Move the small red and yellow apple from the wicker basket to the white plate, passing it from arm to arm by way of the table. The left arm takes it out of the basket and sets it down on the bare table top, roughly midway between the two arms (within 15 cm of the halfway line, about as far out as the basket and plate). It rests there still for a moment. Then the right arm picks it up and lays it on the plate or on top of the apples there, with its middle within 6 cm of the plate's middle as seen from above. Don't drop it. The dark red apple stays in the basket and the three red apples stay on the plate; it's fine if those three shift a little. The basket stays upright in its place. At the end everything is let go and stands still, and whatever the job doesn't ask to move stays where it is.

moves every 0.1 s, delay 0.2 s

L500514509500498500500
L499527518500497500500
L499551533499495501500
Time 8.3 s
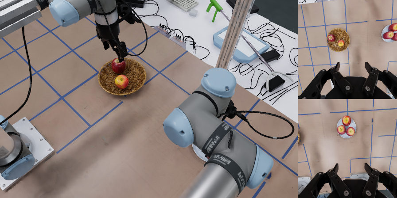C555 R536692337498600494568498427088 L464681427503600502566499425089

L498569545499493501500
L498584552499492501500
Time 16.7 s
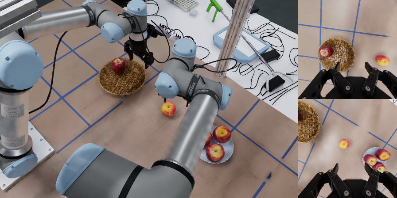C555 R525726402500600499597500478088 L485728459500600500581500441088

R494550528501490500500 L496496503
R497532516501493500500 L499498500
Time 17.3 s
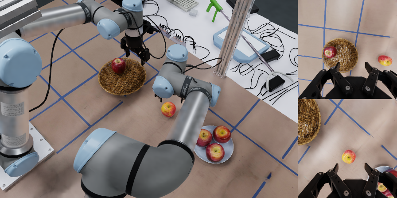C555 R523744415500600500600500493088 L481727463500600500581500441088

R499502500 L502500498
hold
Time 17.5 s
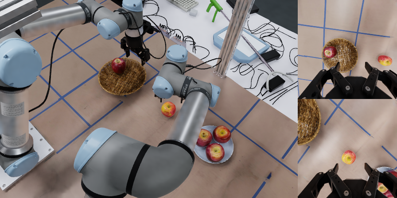C555 R523745416500600500600500494088 L482727462500600500581500441088

hold
hold
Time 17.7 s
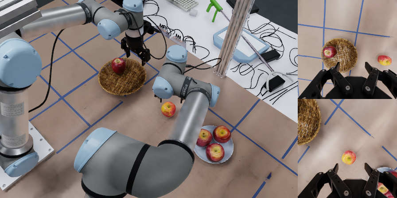C555 R523746416500600500600500494088 L482727462500600500581500441088

hold
hold
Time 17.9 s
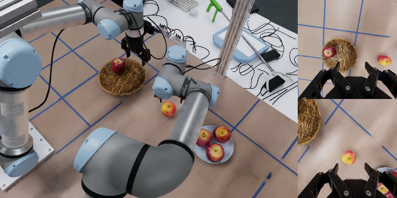C555 R522746416500600500600500494088 L482727462500600500581500441088

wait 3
R498513503
R495527506
R495542506
R495553505
R497550503
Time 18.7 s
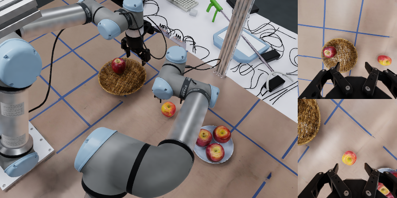C555 R522748416500600500600500494088 L482727462500600500581500441088

R498544502
R499532501
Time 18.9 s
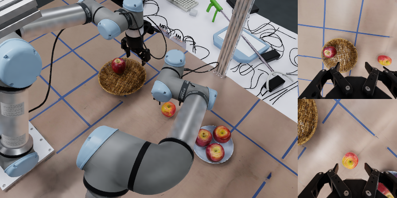C555 R521754417500600500600500494088 L482727462500600500581500441088

R500522501
R500512500499500500460
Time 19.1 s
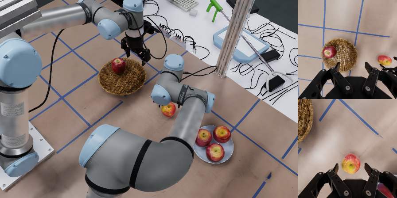C555 R521758417500600500600500494088 L482727462500600500581500441088

R500505500499500500460
R500502500500500500460
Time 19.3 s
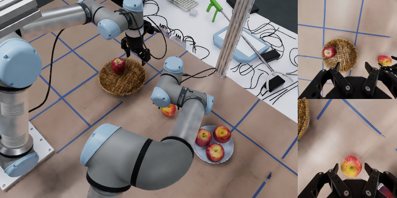C555 R521762417500600500600500494088 L482727462500600500581500441088

hold
R500500501500500500460
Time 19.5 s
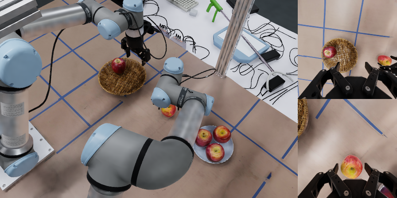C555 R521763417500600500600500494084 L482727462500600500581500441088

R500500500500500500460
R500500500500500500460
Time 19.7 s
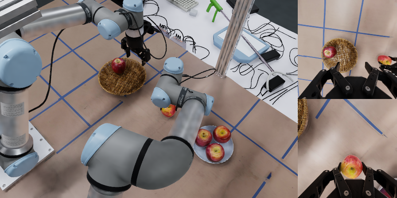C555 R521763417500600500600500494069 L482727462500600500581500441088

R500500500500500500460
R500484500500500500460
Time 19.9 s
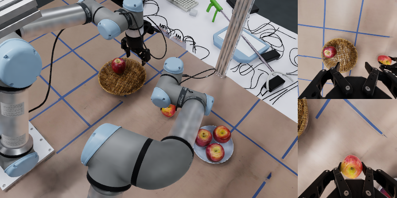C555 R521763417500600500600500494068 L482727462500600500581500441088

R500468500
R506442495
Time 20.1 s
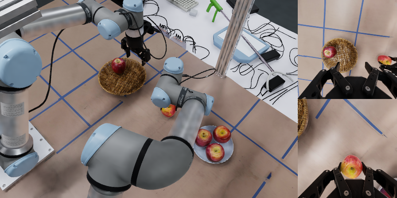C555 R521763417500600500600500494068 L482727462500600500581500441088

R512419491
R531420475
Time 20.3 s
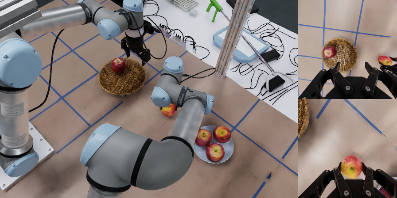C555 R521761417499600499600501494068 L482727462500600500581500441088

R548426459
R564447445
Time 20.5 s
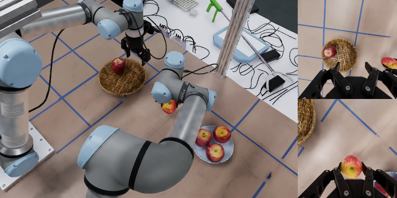C555 R522752416499600499600501494067 L482727462500600500581500441088

R575466434
R581483428
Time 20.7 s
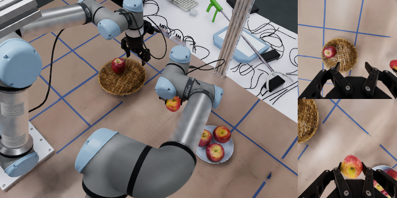C555 R527743412500600500600500494067 L482727462500600500581500441088

R585493425
R586499425
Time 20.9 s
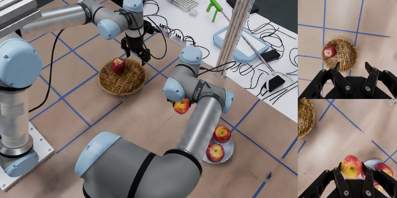C555 R536738404499600500600501494067 L482727462500600500581500441088

R585502424
R574502434
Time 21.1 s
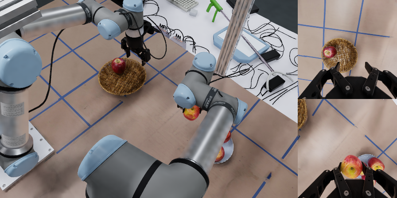C555 R546737395499600500600501494067 L482727462500600500581500441088

R564502443
R544501461
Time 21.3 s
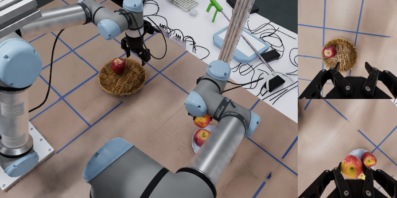C555 R556737386499600500600501494067 L482727462500600500581500441088

R528500475
R515499487
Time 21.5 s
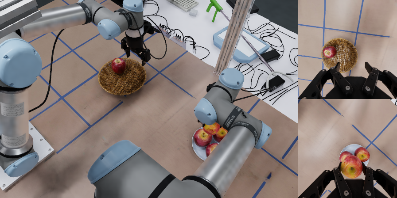C555 R564738379499600500600501494067 L482727462500600500581500441088

R508499494
R504499497
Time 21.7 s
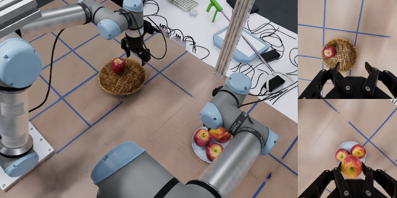C555 R568738376499600500600501494067 L482727462500600500581500441088

R503499499
R502499499
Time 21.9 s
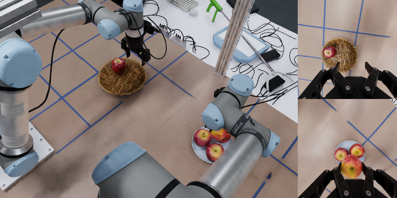C555 R569738375499600500600501494067 L482727462500600500581500441088

hold
hold
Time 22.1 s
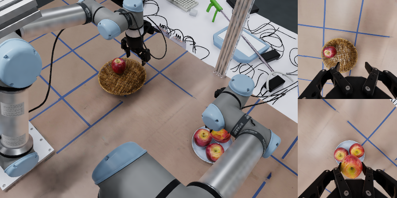C555 R569738375499600500600501494067 L482727462500600500581500441088

hold
hold
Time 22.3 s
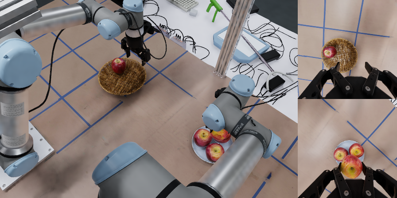C555 R570738374500600500600500494067 L482727462500600500581500441088

hold
R498507501
R497514502
R497519502
R497523502
R497522501
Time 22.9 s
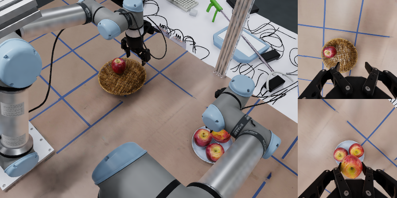C555 R570738374500600500600500494067 L482727462500600500581500441088

R498519500
R498514500
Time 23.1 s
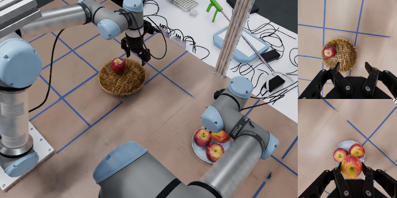C555 R570741375500600500600500494067 L482727462500600500581500441088

R499510500
R499506500
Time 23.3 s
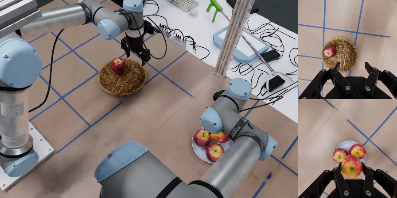C555 R569743375500600500600500494067 L482727462500600500581500441088

R499505500
R499503500
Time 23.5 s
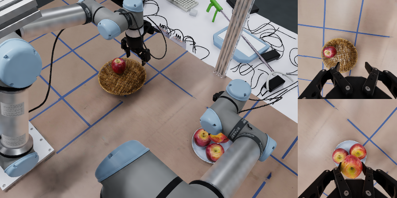C555 R569744375500600500600500494067 L482727462500600500581500441088

hold
hold
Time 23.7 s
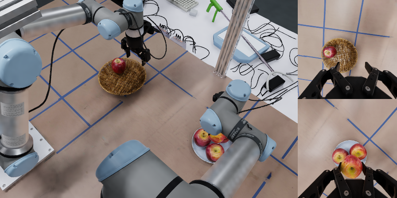C555 R569745375500600500600500494067 L482727462500600500581500441088

hold
hold
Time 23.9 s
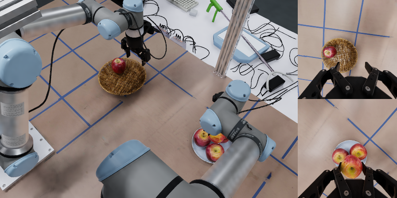C555 R569745375500600500600500494067 L482727462500600500581500441088

hold
R500499500500500500522
R500498500500500500522
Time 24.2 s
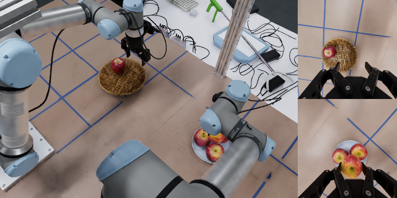C555 R569745375500600500600500494067 L482727462500600500581500441088

R500497500500500500522
R500496500500500500522
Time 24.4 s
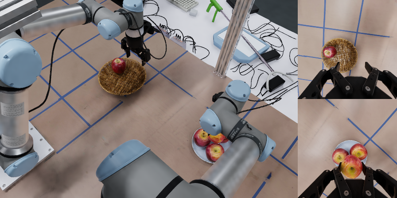C555 R569745375499600500600501494067 L482727462500600500581500441088

R501481501500500499521
R501466501500500499505
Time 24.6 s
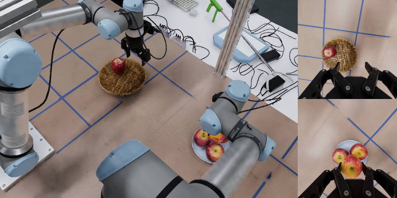C555 R569745375499600500600501494075 L482727462500600500581500441088

R501441501
R501422500
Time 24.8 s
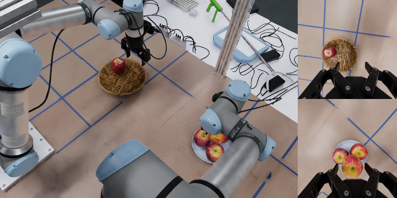C555 R569745375499600500600501494089 L482727462500600500581500441088

R501421500
R500425500
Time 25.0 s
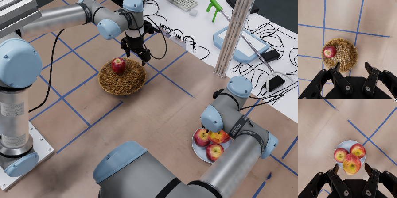C555 R569738375500600499600500494089 L482727462500600500581500441088

R500446500
R500465500
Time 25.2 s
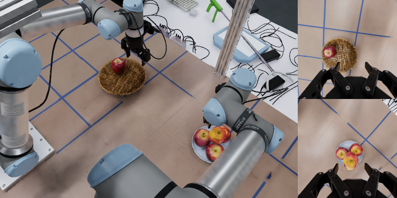C555 R569729375500600499600500494089 L482727462500600500581500441088

R500480500
R500489500
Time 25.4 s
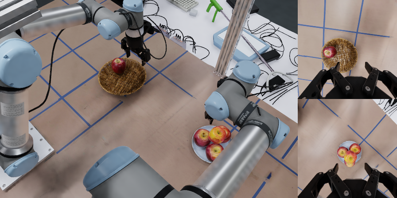C555 R569721375500600499600500494089 L482727462500600500581500441088

R501495500
hold
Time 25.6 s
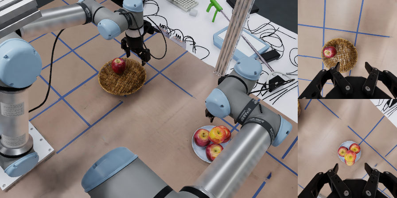C555 R569718375500600499600500494089 L482727462500600500581500441088

hold
R500503500
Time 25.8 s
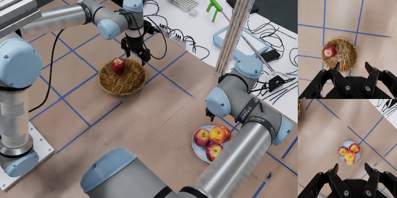C555 R569717375500600500600500494089 L482727462500600500581500441088

R500503500
R500503500
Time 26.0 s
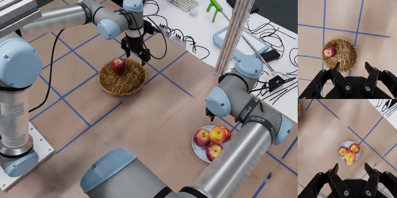C555 R569717375500600500600500494089 L482727462500600500581500441088

R500503499
R500502500
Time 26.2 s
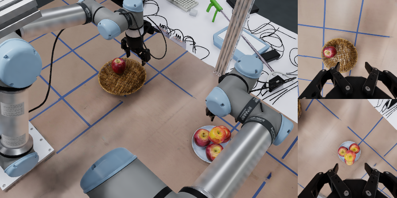C555 R569717375500600500600500494089 L482727462500600500581500441088

hold
hold
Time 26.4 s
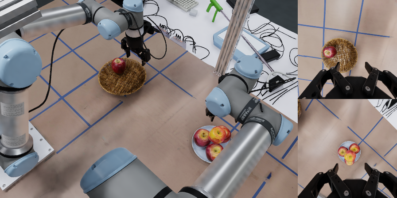C555 R569717375500600500600500494089 L482727462500600500581500441088

hold
hold
